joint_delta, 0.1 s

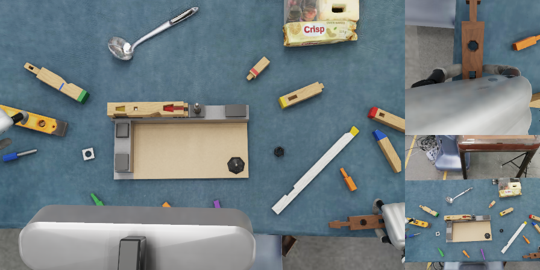R joints 0 -69 -11 -73 -93 71 2, 179 -479 45, -2 19 -98, 100 9 0, 32, tips 3 97 120, -9 125 147, -17 78 93, -35 75 87, -51 83 81. L joints -35 -49 8 -70 116 70 -26, 375 368 213, -1 -28 -96, 75 -64 18, 42, tips 0 87 125, 19 124 151, 18 80 75, 34 84 73, 51 87 68. Camera 226 -42 1136, 15 0 -99, 0 -100 0

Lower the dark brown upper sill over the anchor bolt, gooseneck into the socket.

R534596508377528472483468t500500500m500500500 L500500500500500500500506t500500500i500499500l500500500
